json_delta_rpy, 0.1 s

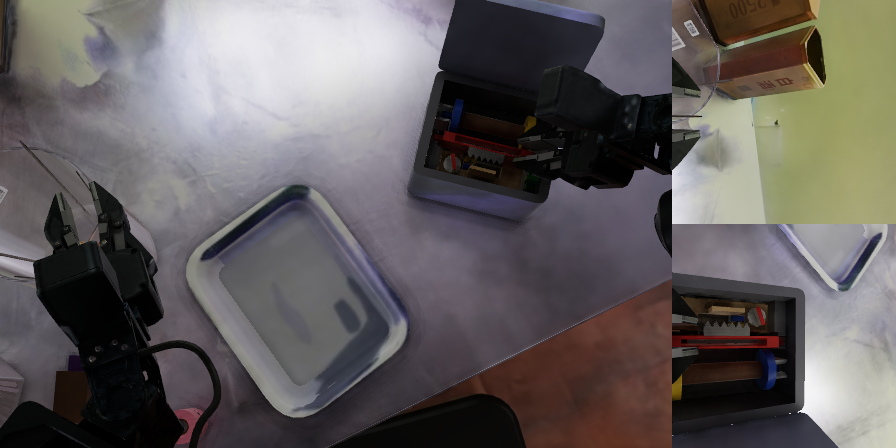R 395 -252 125, 27 45 -85, 87 -49 2, 17. L 414 201 294, 92 12 -37, 9 -99 -9, 24. Camera 206 25 1006, 19 -5 -98, -26 -97 0

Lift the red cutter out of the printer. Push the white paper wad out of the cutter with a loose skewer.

{"right": {"position": {"x": 3.3, "y": 3.3, "z": -0.9}, "grip": 0.17}, "left": {"position": {"x": 6.2, "y": 1.0, "z": -3.5}, "rotation": {"roll": -0.1, "pitch": 0.0, "yaw": 0.0}}}
